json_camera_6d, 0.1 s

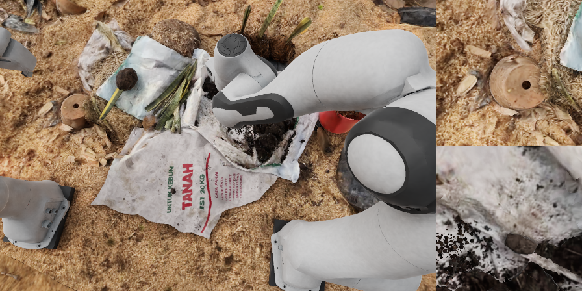R 38 -156 855, 2 26 97, -59 -78 22, 50. L -553 -199 682, -1 30 96, 99 13 -3, 78. Camera 923, 0 -26 -96
{"right": {"position": [0.038, -0.156, 0.855], "rotation": [-0.810, 0.571, -0.132, -0.586, -0.779, 0.222], "gripper": 0.050}, "left": {"position": [-0.553, -0.199, 0.682], "rotation": [0.133, -0.946, 0.294, 0.991, 0.129, -0.034], "gripper": 0.078}}

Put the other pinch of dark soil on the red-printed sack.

{"right": {"position": [0.034, -0.164, 0.865], "rotation": [-0.800, 0.577, -0.165, -0.600, -0.770, 0.217], "gripper": 0.051}, "left": {"position": [-0.553, -0.199, 0.682], "rotation": [0.133, -0.946, 0.294, 0.991, 0.129, -0.034], "gripper": 0.078}}
